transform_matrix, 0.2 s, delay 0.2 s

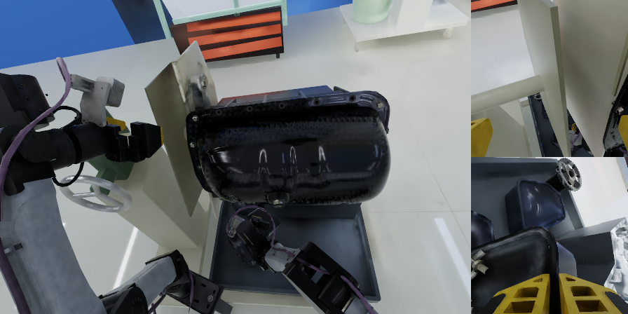R 307 254 223, 67 49 -56, 71 -17 69, 7. L 193 360 833, 83 2 -56, 2 -100 1, 94. Camera -13 -15 1122, 51 40 -76, 40 -89 -20
right matrix: -0.240 0.706 0.666 0.307 0.856 -0.170 0.489 0.254 0.458 0.687 -0.564 0.223; gripper: 0.007
left matrix: 0.555 0.022 0.832 0.193 0.017 -1.000 0.016 0.360 0.832 0.005 -0.555 0.833; gripper: 0.094

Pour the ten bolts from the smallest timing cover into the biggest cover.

right matrix: -0.351 0.577 0.738 0.296 0.860 -0.112 0.497 0.264 0.369 0.809 -0.457 0.225; gripper: 0.000
left matrix: 0.555 0.022 0.832 0.193 0.016 -1.000 0.016 0.360 0.832 0.005 -0.555 0.833
